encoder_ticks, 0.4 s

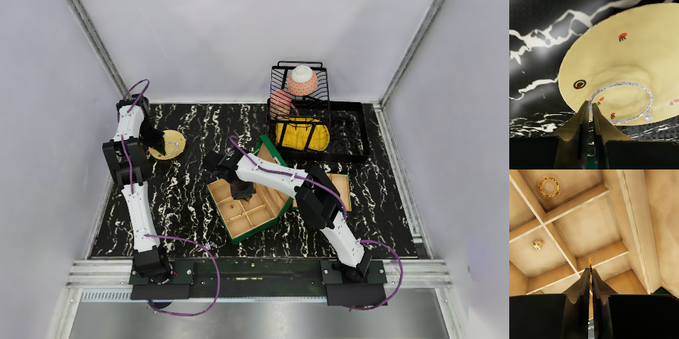R joints 58 127 111 -73 17 52, 236 32 82, 26 -15 -95, 8 -98 18, 3. L joints 11 146 132 -75 -2 -49, 464 382 32, 1 3 -100, 87 -49 -1, 3. Camera -167 -3 955, 51 1 -86, 0 -100 -1
2713,3494,3308,1219,2245,2643,3,2176,3706,3548,1190,2028,1491,3

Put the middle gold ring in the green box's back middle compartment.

2702,3535,3266,1296,2279,2622,0,2182,3700,3514,1225,2014,1426,22
